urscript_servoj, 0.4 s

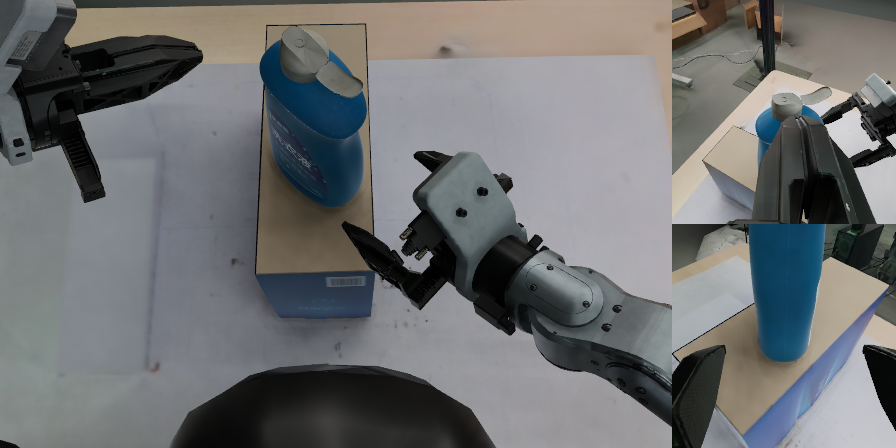R joints -41 -56 26 -34 68 37 -8, 304 -28 233, 64 67 -38, 72 -69 0, 76. L joints -78 78 -14 -2 -76 59 -43, 315 103 409, 45 -85 -29, -88 -47 0, 0. Camera 80 10 784, 34 1 -94, 2 -100 0
servoj([-0.7180, -0.9826, 0.4601, -0.5923, 1.1884, 0.6395, -0.1472]) # right
rq_move(17) # right
servoj([-1.3594, 1.3574, -0.2515, -0.0409, -1.3316, 1.0321, -0.7558]) # left
rq_move(255) # left

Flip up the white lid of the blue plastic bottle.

servoj([-0.6870, -1.0106, 0.4172, -0.6361, 1.2028, 0.6070, -0.1467]) # right
rq_move(13) # right
